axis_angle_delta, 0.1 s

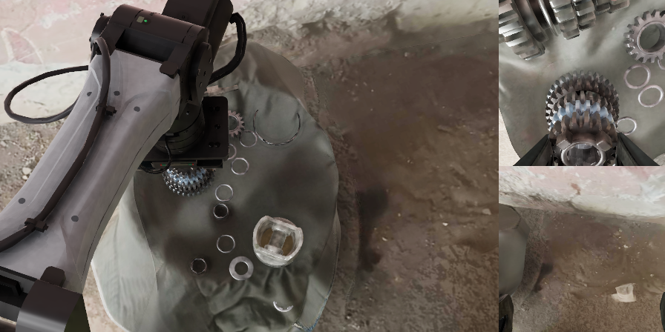R 280 -353 304, 49 0 -87, 1 -100 1, 98. L 337 51 57, -2 0 -100, -30 -95 0, 41. Camera 92 60 764, 29 -10 -95, -33 -95 0

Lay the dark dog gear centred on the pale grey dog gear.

right position: 0.0 0.0 0.0; gripper: 9.8
left position: 0.0 0.0 0.0; rotation: 0.83 -0.44 -0.35 0.1; gripper: 3.3
